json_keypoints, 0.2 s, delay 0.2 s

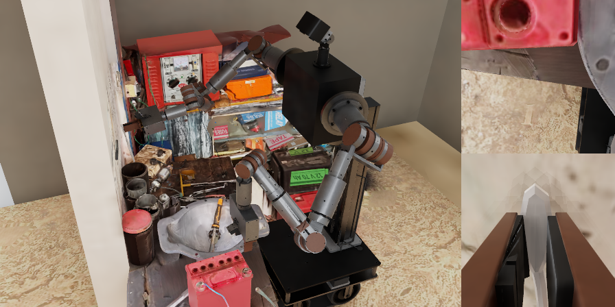R 715 -180 385, 99 0 -15, 0 -100 0, 8. L 454 452 259, 0 1 -100, 0 -100 -1, 72. Camera 871 1475 1358, -28 -78 -56, -94 34 0
{"right": {"points": [596.2, -180.5, 403.2, 714.8, -166.5, 385.1, 714.8, -194.3, 385.1]}, "left": {"points": [454.6, 450.9, 378.6, 454.4, 406.2, 258.2, 454.1, 498.2, 259.1]}}

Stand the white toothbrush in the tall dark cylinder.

{"right": {"points": [598.3, -179.6, 383.5, 716.7, -169.3, 364.3, 716.8, -189.3, 364.3]}, "left": {"points": [454.8, 451.2, 378.6, 454.6, 406.4, 258.2, 454.2, 498.4, 259.1]}}
